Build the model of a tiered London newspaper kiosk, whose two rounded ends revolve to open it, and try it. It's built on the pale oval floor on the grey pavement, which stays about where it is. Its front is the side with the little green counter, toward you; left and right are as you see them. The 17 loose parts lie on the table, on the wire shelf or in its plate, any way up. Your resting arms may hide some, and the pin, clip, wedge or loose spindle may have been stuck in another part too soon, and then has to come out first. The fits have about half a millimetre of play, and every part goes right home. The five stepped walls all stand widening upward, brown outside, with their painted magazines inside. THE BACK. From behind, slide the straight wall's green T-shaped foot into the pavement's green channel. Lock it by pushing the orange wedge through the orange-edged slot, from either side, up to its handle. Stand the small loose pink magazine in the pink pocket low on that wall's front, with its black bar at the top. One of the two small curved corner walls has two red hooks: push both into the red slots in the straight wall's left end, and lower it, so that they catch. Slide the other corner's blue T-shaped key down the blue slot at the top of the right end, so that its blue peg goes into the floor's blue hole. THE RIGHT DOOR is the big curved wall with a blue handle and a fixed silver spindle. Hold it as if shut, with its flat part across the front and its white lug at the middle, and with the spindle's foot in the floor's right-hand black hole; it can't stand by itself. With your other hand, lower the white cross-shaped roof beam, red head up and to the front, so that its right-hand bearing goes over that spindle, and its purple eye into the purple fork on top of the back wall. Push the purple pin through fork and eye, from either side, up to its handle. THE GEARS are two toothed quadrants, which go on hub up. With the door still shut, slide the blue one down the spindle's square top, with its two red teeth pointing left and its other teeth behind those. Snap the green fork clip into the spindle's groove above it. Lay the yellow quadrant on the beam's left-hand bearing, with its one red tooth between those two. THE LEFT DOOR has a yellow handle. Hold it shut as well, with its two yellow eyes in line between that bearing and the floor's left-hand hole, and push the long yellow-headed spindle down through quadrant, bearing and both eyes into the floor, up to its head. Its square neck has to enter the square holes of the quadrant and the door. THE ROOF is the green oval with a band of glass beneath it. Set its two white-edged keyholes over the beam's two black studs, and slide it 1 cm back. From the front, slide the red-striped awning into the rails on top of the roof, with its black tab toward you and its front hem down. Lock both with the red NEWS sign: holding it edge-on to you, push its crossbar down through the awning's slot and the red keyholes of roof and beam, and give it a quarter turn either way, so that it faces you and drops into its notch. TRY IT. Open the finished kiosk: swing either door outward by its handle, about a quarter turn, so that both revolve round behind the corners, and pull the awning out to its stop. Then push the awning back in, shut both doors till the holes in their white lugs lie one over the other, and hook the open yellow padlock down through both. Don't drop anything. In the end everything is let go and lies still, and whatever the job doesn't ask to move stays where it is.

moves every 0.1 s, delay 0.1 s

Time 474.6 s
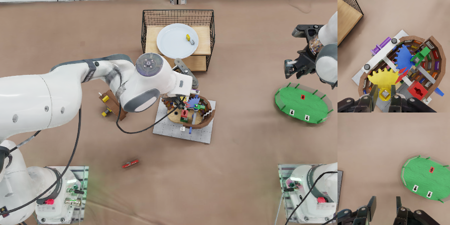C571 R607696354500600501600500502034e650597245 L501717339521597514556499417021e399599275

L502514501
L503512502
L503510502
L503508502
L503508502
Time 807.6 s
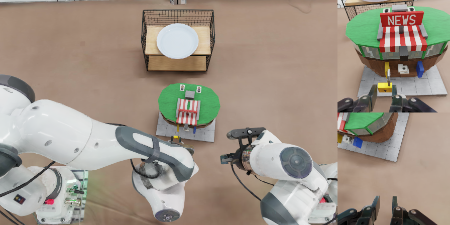C571 R548717283484597517598514513022e655617210 L501731305507565576599504488023e411605283

L524508504499499495490
L520508499499499495490
L519507495498500496490
L518506493498500496490
L517506493498500496490
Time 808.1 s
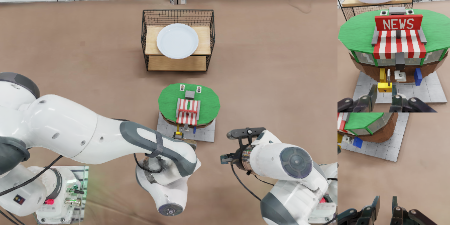C571 R548717283484597517598514513022e655617210 L503731307507564576599503488023e413607285

L517506493498500496490
L517506494498500496490
L514506494498499497490
L509506496
L505504498
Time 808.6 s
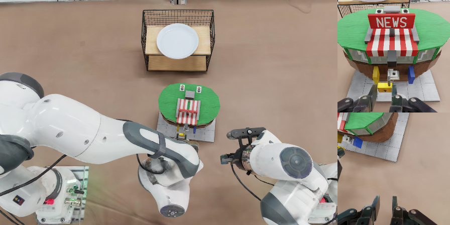C571 R548717283484597517598514513022e655617210 L506732306509565575599500488023e414608286

L502502500
hold
L499497501
L498496501
L498496500
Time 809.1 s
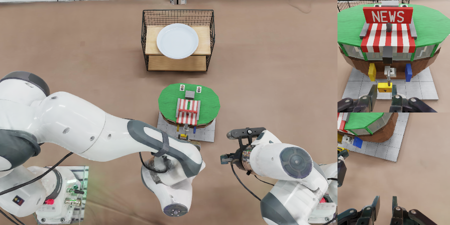C571 R548717283484597517598514513022e655617210 L507734306509566575599499489023e416610287

L498496500
L498496500
L498496500
L498496500
L498496500
L498496500
L498497501
L498497501
L497499500
L497500500
L497501500
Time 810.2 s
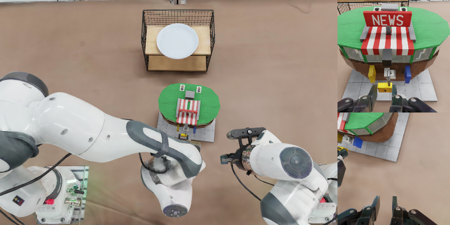C571 R548717283484597517598514513022e655617210 L507733306509565575599499489023e415609287

L498501500
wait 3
L501501502498500500490
L501502503496501500490
L502503506494501500490
L503504509491501501490
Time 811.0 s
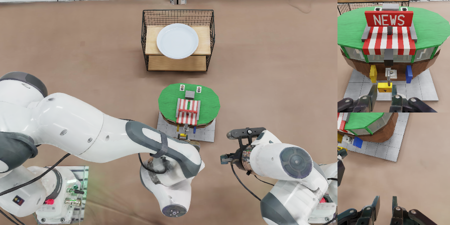C571 R548717283484597517598514513022e655617210 L507733306510565575599499488023e415609287

L502505509492501502490
L501505507493502502490
L501505503495501502490
L501505500496501502490
L501505498497502502490
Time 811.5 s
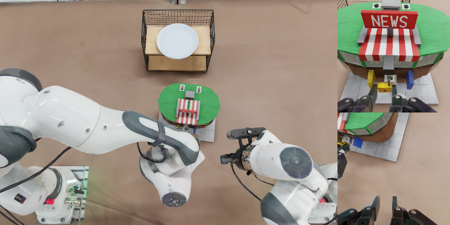C571 R548717283484597517598514513022e655617210 L508734310510569571599497489023e413609289

L501506498497502502490
L501506498497502502490
L502505499497502502490
L502505499497501502490
L502505499497501502490
L502504500498501502490
L501504500
L501504500
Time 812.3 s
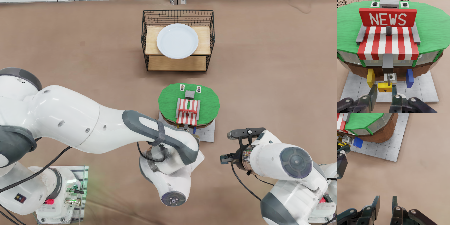C571 R548717283484597517598514513022e655617210 L508734309511570570599498487023e413609289

L501503499
L501503499
L501503499
L502503499
L502502499
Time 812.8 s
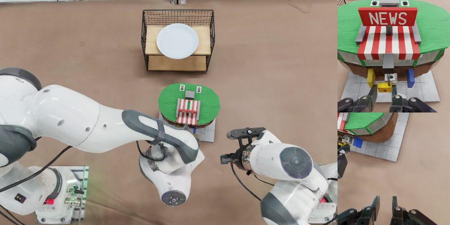C571 R548717283484597517598514513022e655617210 L507735309510571570599499487023e413609289

L502502499
L502501500
hold
hold
hold
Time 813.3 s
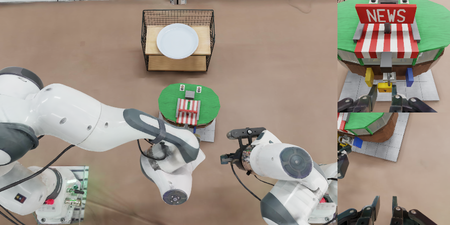C571 R548717283484597517598514513022e655617210 L508736309510572569599499487023e413610290

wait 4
L499499501
hold
L499501501
L499502501
L499504500
L500505500
L500506499
L500506499
L501506500
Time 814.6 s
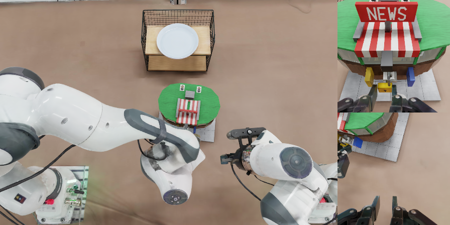C571 R548717283484597517598514513022e655617210 L507736309509571569599499487023e414610290

L501506500
L502506500
L503507500
L503507500
L503507500
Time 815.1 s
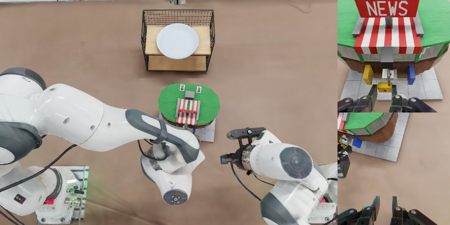C571 R548717283484597517598514513022e655617210 L507738309508572569599500488023e414610291

L504508500
L504508500
L504508499
L504508499
L504507499501501497490
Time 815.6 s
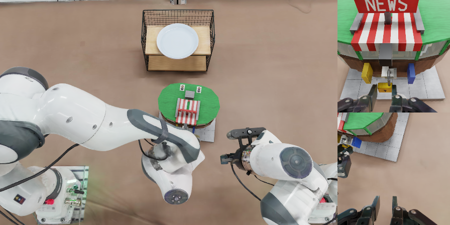C571 R548717283484597517598514513022e655617210 L507739309508572569599501488023e415611291

L505506499501501497490
L505504499501500497490
L505504499501500497490
L505503500501500497490
L505503500501500497490
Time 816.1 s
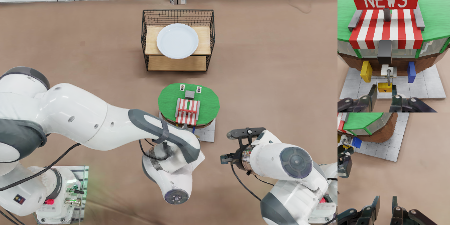C571 R548717283484597517598514513022e655617210 L507740309508572569599501488023e416612292

L504502500501500497490
L503502500
hold
hold
hold
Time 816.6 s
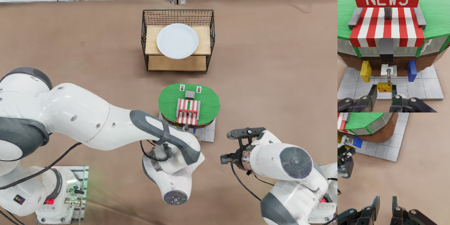C571 R548717283484597517598514513022e655617210 L508741309509571570599499488023e416613292

hold
L500500500500501500514
L500500500500501500505
L500500500500500500505
hold
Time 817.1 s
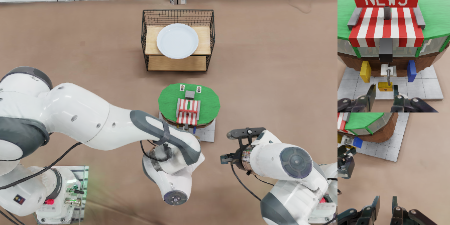C571 R548717283484597517598514513022e655617210 L508741309510571570599499487030e417613292

hold
hold
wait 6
L500499500500500500506
L500499500500500500506
L500499500500500500506
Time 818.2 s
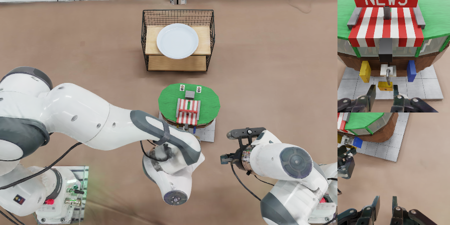C571 R548717283484597517598514513022e655617210 L508741309510571570599499488033e417613292

L499500500
L499500500
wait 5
L499500499500500500506
L499500500500500500506
L499500499500500500506
hold
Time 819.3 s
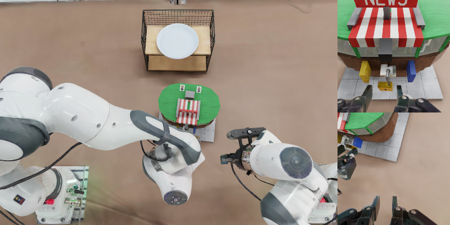C571 R548717283484597517598514513022e655617210 L508741309510571570599499488040e417613292

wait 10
L499497498
L499495496
L499491493
L498487489
L496480485
L494474482
L492466480
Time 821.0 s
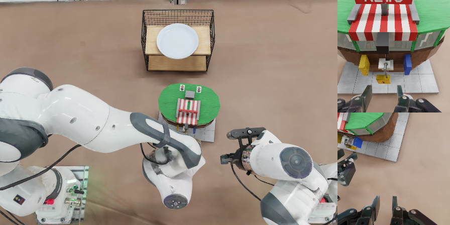C571 R548717283484597517598514513022e655617210 L509739304510573568599498487040e416611290

L490461479
L489455482503501502500
L488453486503501502500
L488451491503501502500
L489451495503501502500
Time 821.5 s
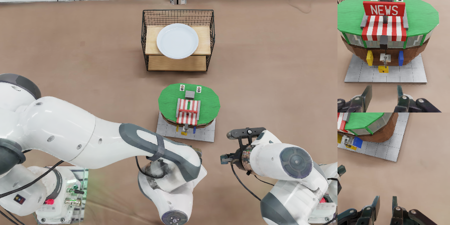C571 R548717283484597517598514513022e655617210 L508727294511573568599496488040e411605282

L490458498503501502500
L492465499502502502500
L493477502502502502500
L494486504501502502500
L495493505
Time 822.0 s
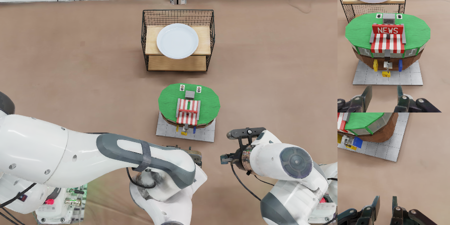C571 R548717283484597517598514513022e655617210 L507716291511571569599496488040e404600273

L496496504
L497496504
L498495503
L499494503
L499494502
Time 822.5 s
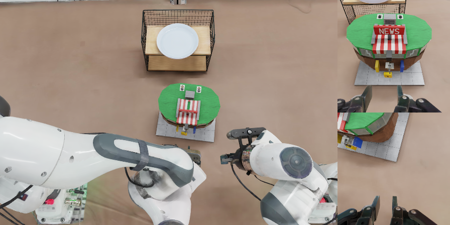C571 R548717283484597517598514513022e655617210 L506716292510572569599498487040e403599272

L500496501
L499498500
hold
hold
hold
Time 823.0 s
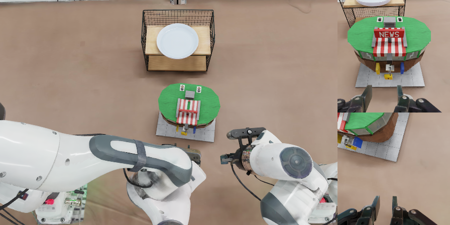C571 R548717283484597517598514513022e655617210 L505715292511571570599498487040e402598270

hold
hold
hold
hold
hold
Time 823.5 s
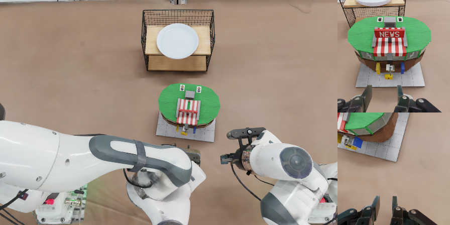C571 R548717283484597517598514513022e655617210 L505715292510571570599498487040e402598270

hold
hold
hold
hold
hold
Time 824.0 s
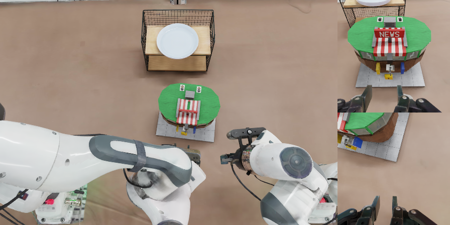C571 R548717283484597517598514513022e655617210 L505715292511571570599498487040e402598270

hold
hold
hold
hold
hold
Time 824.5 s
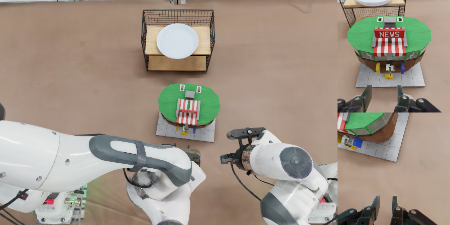C571 R548717283484597517598514513022e655617210 L505715292510571570599498487040e402598270

done
